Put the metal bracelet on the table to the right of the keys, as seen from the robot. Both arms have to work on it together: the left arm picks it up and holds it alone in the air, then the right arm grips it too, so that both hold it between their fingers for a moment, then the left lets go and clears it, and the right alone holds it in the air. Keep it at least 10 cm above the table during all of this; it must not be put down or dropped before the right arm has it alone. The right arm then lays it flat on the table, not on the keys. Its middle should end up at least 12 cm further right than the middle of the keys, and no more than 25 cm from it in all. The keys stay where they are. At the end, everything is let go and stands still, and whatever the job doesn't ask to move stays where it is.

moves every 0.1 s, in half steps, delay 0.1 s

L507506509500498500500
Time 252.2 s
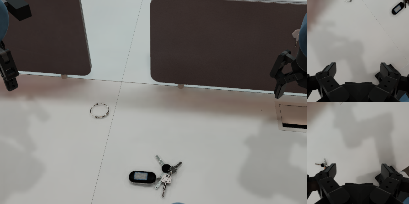C547 R569635375499600496568498427085 L419630392499600498567499426085

L523524538500490500500
L547552576500480500500
L568584613500470500500
L582616635502462500500
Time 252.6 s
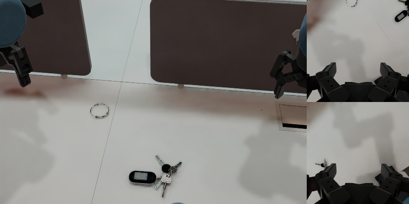C547 R569635375499600496568498427085 L426637404499600498574500433085

L587646645502456500500
L586674641500452500500
L579692628500452500500
L568700609500454500500
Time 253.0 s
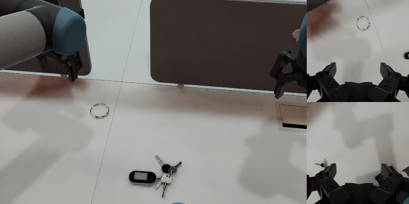C547 R569635375499600496568498427085 L442666430500600499590500457085

L554692588500456500500
L540674563498462500500
L526640540498470500500
L514590521500482500500
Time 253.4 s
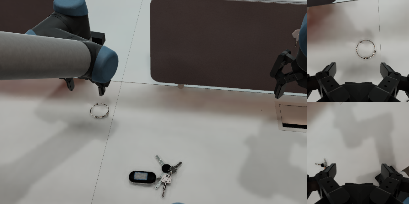C547 R569635375499600496568498427085 L450697444500600500598500480085

L505544506500492500500
L500514498
L497506494
L497506494
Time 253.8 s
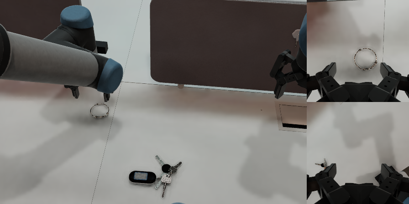C547 R569635375499600496568498427085 L451702445501600501599499484085

L497506494
L498504496
L500504498
L500502498
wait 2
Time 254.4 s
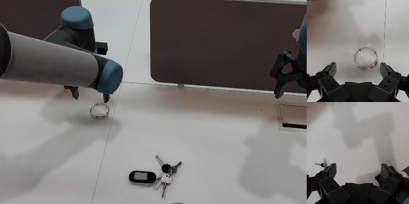C547 R569635375499600496568498427085 L451703445500600500599500484085

hold
L496510500500500500460
L494520503500500500460
L494520503500500500460
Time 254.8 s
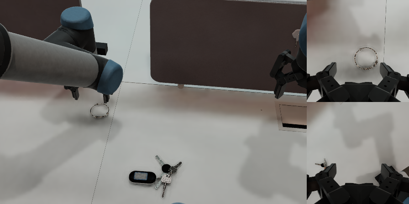C547 R569635375499600496568498427085 L450704445500600500599500483068

L494520505500500500460
L492520505500500500468
L492524505500500500476
L492522503500500500486
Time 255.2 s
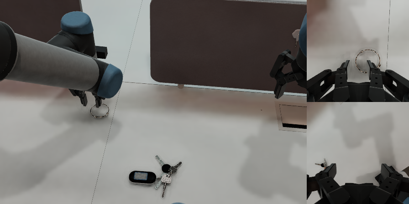C547 R569635375499600496568498427085 L450707445500600500599500483027

L494520501
L494518501
L496512502
L496510502
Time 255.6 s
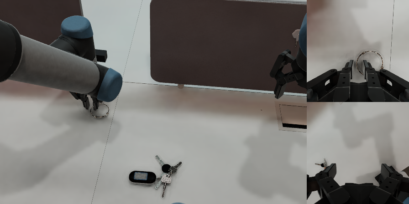C547 R569635375499600496568498427085 L449710445500600500599500483020

L496508502
L496506502500500500480
L496504502500500500480
L496502500500500500481
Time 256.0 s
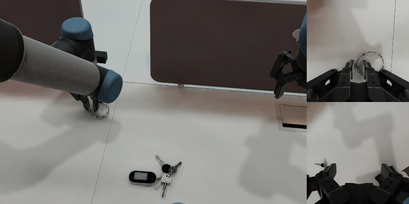C547 R569635375499600496568498427085 L449711445500600500599500483012

hold
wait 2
L498492500
L498482500
L500470500
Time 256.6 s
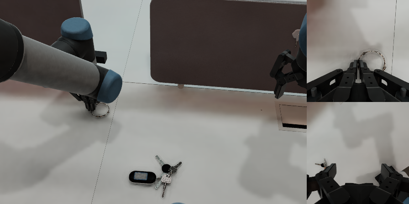C547 R569635375499600496568498427085 L449711445500600500599500483004

L500466502
L500474504
L502484504
L502492504
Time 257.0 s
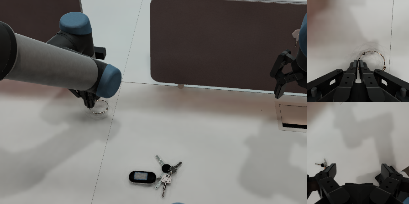C547 R569635375499600496568498427085 L449707445500600499599500483004

L502492504
L502492504
L502492504
L502496502
hold
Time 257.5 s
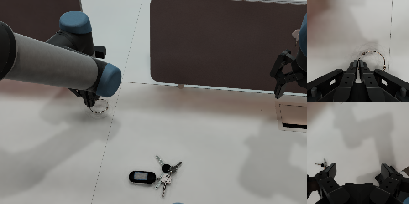C547 R569635375499600496568498427085 L449706445500600500599500483004

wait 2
L513488489
L542460456
L580422409
L604394358
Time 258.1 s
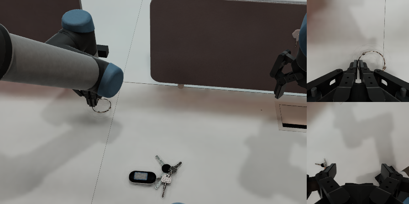C547 R569635375499600496568498427085 L455700439500600500599500483004

L605382322
L587386302
L561402302
L535424320
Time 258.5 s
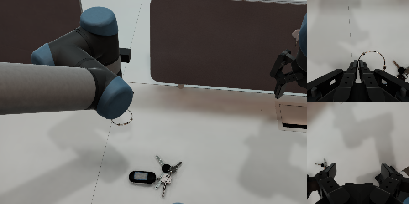C547 R569635375499600496568498427085 L471681410501600500599499483004

L514448356
L502472407
L498490458
L499502488
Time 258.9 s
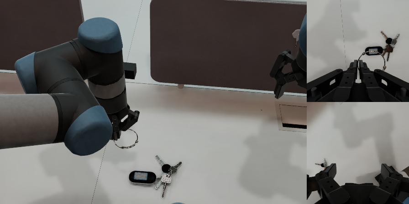C547 R569635375499600496568498427085 L474671386501600500599499483004

L498504498
L498504498
L498504500
L498504500
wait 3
R496504504
R485514515502506504500
R469528531507512509500
R450544546510518517500
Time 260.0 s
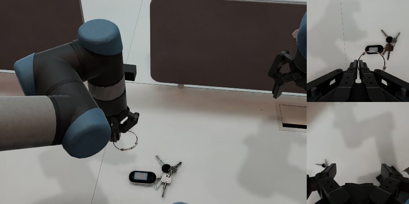C547 R568636376497600497567499426085 L474672386500600500599500483004

R433556558512522521500
R415566566510528527500
R397572567511532531500
R381574564507534538500
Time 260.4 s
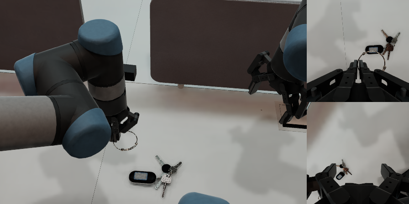C547 R555646386483598505554513417085 L474672386500600500599500483004

R366574556504534542500
R357570544500534546500
R352564531494534547500
R349558517490532549500
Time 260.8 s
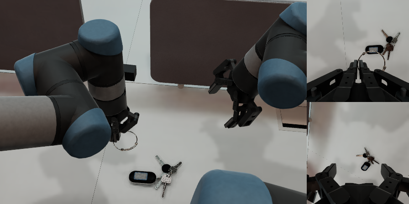C547 R531659396460591513529526408085 L474672386500600500599500483004

R350550501484530550500
R354542485482526550500
R365530472478522546500
R378522464476518542500
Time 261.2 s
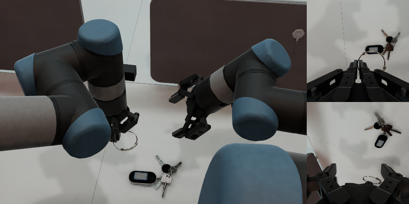C547 R505668396437576515504522403085 L474672386500600500599500483004

R392516459475516538500
R410510458477512534500
R428506458480508528500
R447502468484504519500
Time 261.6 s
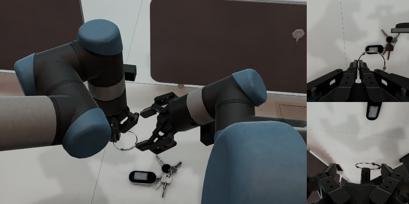C547 R485671388420560511490505401085 L474672386500600500599500483004

R468502479491502511500
R485500491496502504500
R496500496
hold
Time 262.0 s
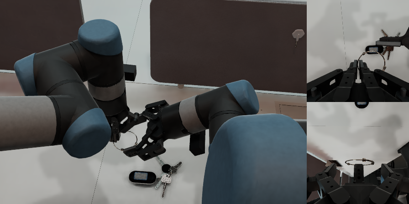C547 R481671386418556510488500401085 L474672386500600500599500483004

hold
hold
R496502500500498500485
R496502500500498500485
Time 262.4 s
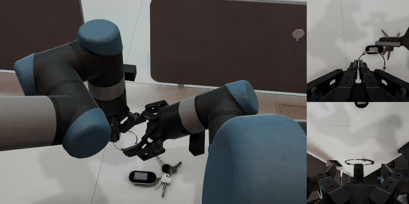C547 R481671385418556510488500401084 L474672386500600500599500483004

R494502501500500500486
R496502500
R494502501
R496504500
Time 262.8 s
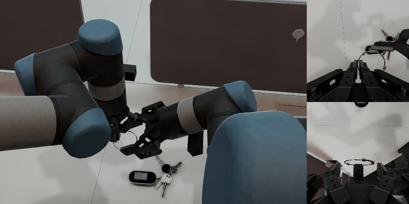C547 R480671385418556510488501401070 L474672386500600500599500483004

R494504501
R496504500
R494504501
R496504500
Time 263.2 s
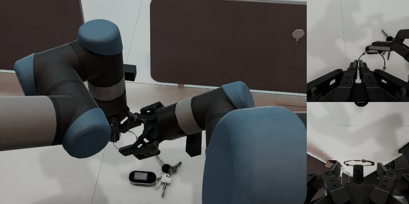C547 R479672385418556510488501401070 L474672386500600500599500483004

R496504500
R498502498500500500460
R498502498500500500460
R498502500500500500461
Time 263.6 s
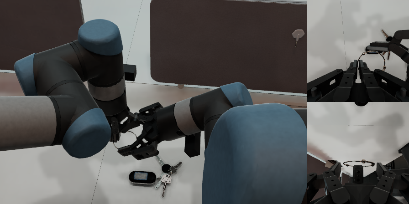C547 R478672385418556510488501401056 L474672386500600500599500483004

R498500500500500500474
R498500500500500500474
R500500500500500500474
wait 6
L502498500500500500514
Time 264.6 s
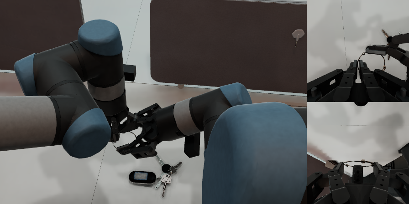C547 R478672385418556510488501401056 L473672386500600500599500483004

L502498500500500500514
L502498500500500500514
hold
L502490500
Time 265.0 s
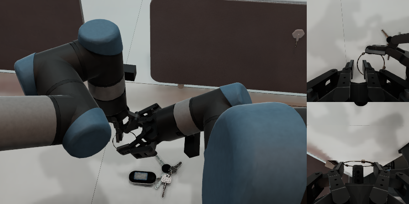C547 R478672385418556510488500401056 L474672386500600500599500483018

L500480500
L498472500
L492470501
L488470501
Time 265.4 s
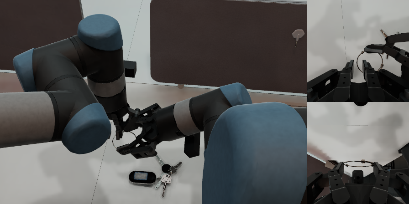C547 R478672385418556510488500401056 L474668386500600500599500483018

L484470501
L484470501
L482470504
L480470504
